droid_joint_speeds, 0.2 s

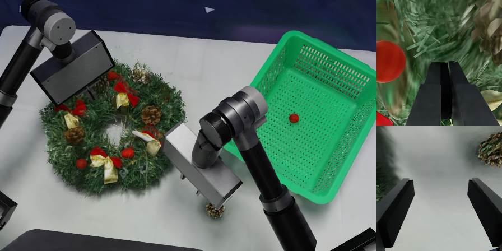R joints 124 -102 -124 -94 18 125 85, 310 -23 96, -2 10 -99, -64 -77 -7, 39. L joints -113 -93 119 -95 -22 116 -83, 489 221 58, -11 -17 -98, 71 -70 5, 0. Camera 76 -42 974, 38 4 -92, 11 -99 0

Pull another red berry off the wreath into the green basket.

[0.31, -0.32, 0.11, 0.43, 0.05, 0.00, 0.52, 0.54, 0.00, 0.00, 0.00, 0.00, 0.00, 0.00, 0.00, 1.00]
